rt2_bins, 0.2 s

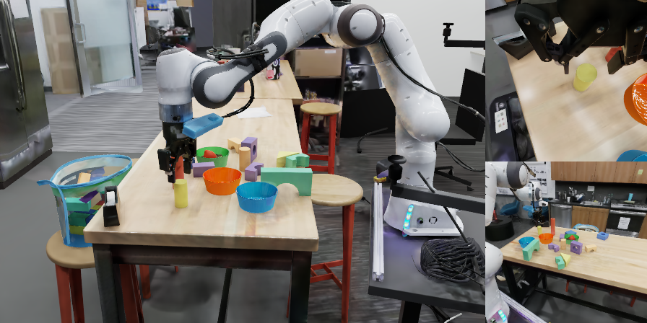R 637 235 91, 0 -1 -100, -26 -97 1, 69. Camera 202 1276 569, 22 -91 -36, -97 -24 0

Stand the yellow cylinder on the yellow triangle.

0 127 128 119 128 128 128 56
